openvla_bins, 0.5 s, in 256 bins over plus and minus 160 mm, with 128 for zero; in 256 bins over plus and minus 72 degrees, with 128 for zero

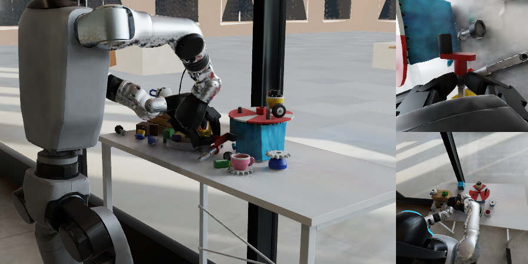R 38 15 1403, 64 65 41, -63 75 -20, 8, tips -24 72 122, -22 86 115, -53 38 50. L 2 -1 1458, 56 83 -7, 79 -51 33, 23, tips 21 68 121, 23 95 123, 50 39 48. Camera 372, 1 -97 -22

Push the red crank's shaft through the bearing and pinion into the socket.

128 128 128 135 130 117 0 128 128 128 128 128 128 128 128 128 128 128 128 128 128 128 80 128 127 128 128 128 128 128 128 128
